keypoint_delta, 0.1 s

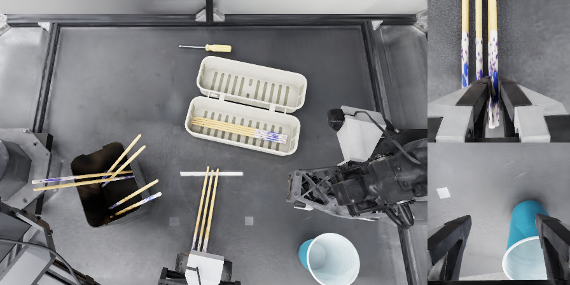R 191 528 52, -1 100 0, 99 1 -17, 55. L -20 672 -63, 6 85 52, 98 4 -17, 4. Camera 691, 0 96 28, 100 0 0

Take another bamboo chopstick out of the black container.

R500500500496500501505500499 L499490495502500501511501500
